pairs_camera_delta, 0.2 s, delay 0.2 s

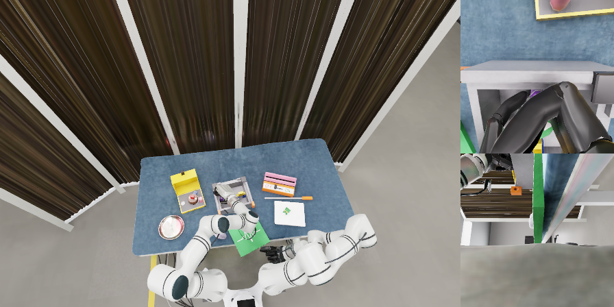R 158 488 1221, -90 -35 26, 3 55 84, 35, tips -19 95 112, -35 124 135, -30 86 77, -42 85 60, -61 80 54. L -46 250 1336, -10 58 81, -25 -80 54, 27, tips 10 93 112, 33 118 141, 31 83 84, 45 84 68, 61 80 58. Camera 1296, -3 -55 -83

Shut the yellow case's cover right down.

R: position x=+0 y=+0 z=+0 rotation rx=+0.0 ry=+0.0 rz=+0.0 grip=+7 thumb thumb_x=+0 thumb_y=+0 thumb_z=+0 index index_x=+0 index_y=-1 index_z=+0 middle middle_x=+0 middle_y=+0 middle_z=+0 | L: position x=-4 y=-23 z=-32 rotation rx=-0.9 ry=+1.9 rz=+0.9 grip=+6 thumb thumb_x=+0 thumb_y=+0 thumb_z=+0 index index_x=+0 index_y=-1 index_z=+0 little little_x=+0 little_y=+0 little_z=+0
